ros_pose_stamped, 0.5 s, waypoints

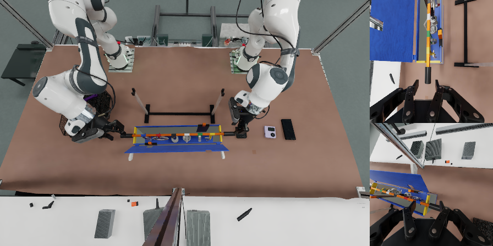R 706 -298 331, 25 37 -90, 22 -92 -32, 72. L 641 299 277, 27 -16 -95, -96 -3 -27, 52. Camera 868 27 1050, -31 0 -95, -1 100 0
right_pose: {position: {x: 0.7060, y: -0.2976, z: 0.3314}, orientation: {x: -0.969, y: -0.088, z: -0.146, w: 0.176}}
right_gripper: {position: 0.0716}
left_pose: {position: {x: 0.6409, y: 0.2990, z: 0.2773}, orientation: {x: -0.700, y: 0.696, z: -0.154, w: 0.040}}
left_gripper: {position: 0.0515}

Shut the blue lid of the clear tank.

right_pose: {position: {x: 0.7334, y: -0.2846, z: 0.3426}, orientation: {x: -0.959, y: 0.115, z: -0.092, w: 0.241}}
right_gripper: {position: 0.0800}
left_pose: {position: {x: 0.6409, y: 0.2991, z: 0.2773}, orientation: {x: -0.700, y: 0.696, z: -0.154, w: 0.040}}
left_gripper: {position: 0.0519}
